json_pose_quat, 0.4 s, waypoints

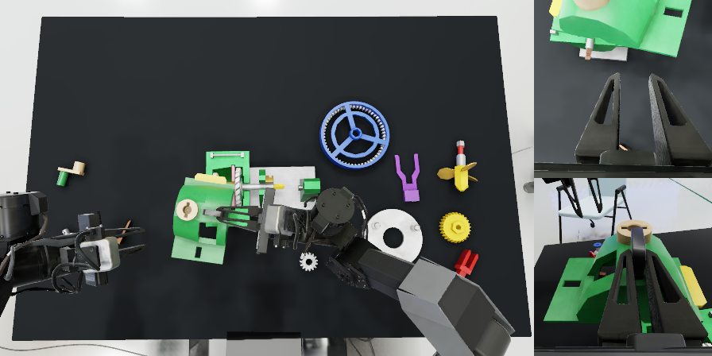R 345 79 259, 14 99 6, 99 -14 -4, 9. L 304 222 255, 18 -69 -70, -98 -12 -14, 20. Camera 325 3 853, 14 0 -99, 0 -100 0
{"right": {"position": [0.345, 0.079, 0.259], "rotation": [0.487, -0.526, -0.441, -0.540], "gripper": 0.009}, "left": {"position": [0.304, 0.222, 0.255], "rotation": [0.206, 0.672, -0.632, 0.328], "gripper": 0.020}}

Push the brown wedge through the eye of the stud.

{"right": {"position": [0.426, 0.059, 0.250], "rotation": [0.594, -0.605, -0.362, -0.389], "gripper": 0.000}, "left": {"position": [0.292, 0.288, 0.186], "rotation": [0.141, 0.830, -0.483, 0.240]}}
